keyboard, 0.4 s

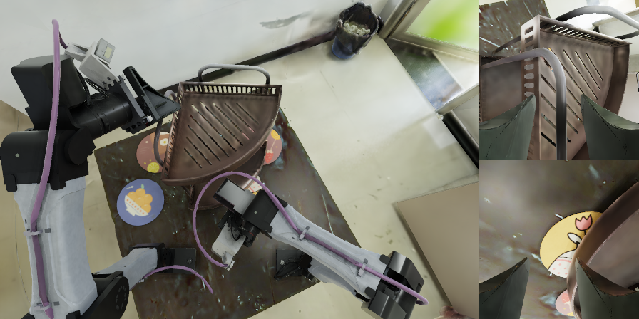R 15 731 74, -24 97 -9, -82 -15 55, 48. L -150 447 262, 49 51 71, 75 -66 -4, 47. Camera 838, 0 95 32, 100 0 0

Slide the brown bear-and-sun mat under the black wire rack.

R> d9 r26 w1 k3 e12 j5 x1 L> a41 r12 s5 k2 q8 l2 z2
